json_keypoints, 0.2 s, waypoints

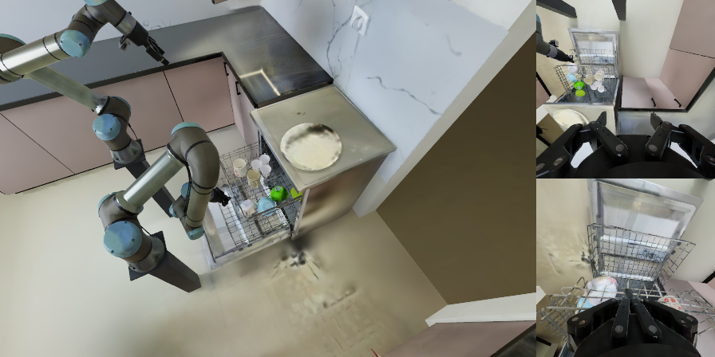R 419 -104 468, 54 9 -84, -16 99 0, 0. L 371 364 1057, 50 -1 -87, -1 100 -1, 88. Camera 357 -774 1681, 23 49 -84, 91 -42 0
{"right": {"points": [354.9, -114.6, 569.1, 421.1, -113.7, 468.5, 417.8, -94.0, 468.5]}, "left": {"points": [311.1, 364.7, 1160.8, 370.2, 417.9, 1056.1, 371.1, 310.3, 1057.2]}}

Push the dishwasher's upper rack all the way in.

{"right": {"points": [370.2, -111.9, 558.1, 437.2, -110.7, 458.1, 434.0, -91.0, 458.1]}}
